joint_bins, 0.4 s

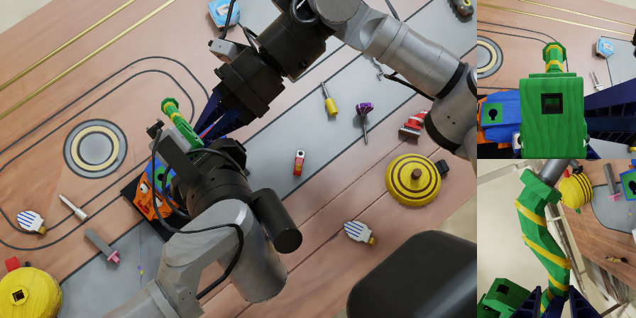R joints -74 -48 35 -60 -133 76 -50, 477 -13 247, 3 94 -34, -35 -30 -89, 26. L joints -100 56 -62 -121 59 80 -11, 466 2 248, 74 -26 -62, -4 -94 34, 18. Camera 142 183 1201, 26 -21 -94, -63 -78 0

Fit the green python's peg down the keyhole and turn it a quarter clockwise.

153 101 116 99 122 121 125 61 125 127 129 137 143 131 139 0
